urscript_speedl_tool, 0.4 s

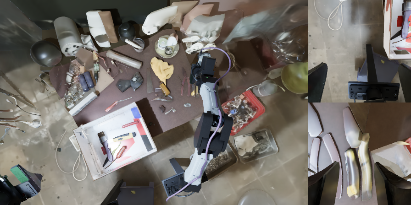R 235 924 293, 7 86 51, 100 -4 -8, 42. L -410 585 -155, -20 87 44, 92 2 39, 87. Camera 990, 0 99 17, 100 0 0

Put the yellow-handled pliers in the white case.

speedl(in_tool([0.000, 0.000, 0.000, 0.00, 0.00, 0.00]), a=5) # right
rq_move(132) # right
speedl(in_tool([0.000, 0.000, 0.000, 0.00, 0.00, 0.00]), a=5) # left
rq_move(0) # left
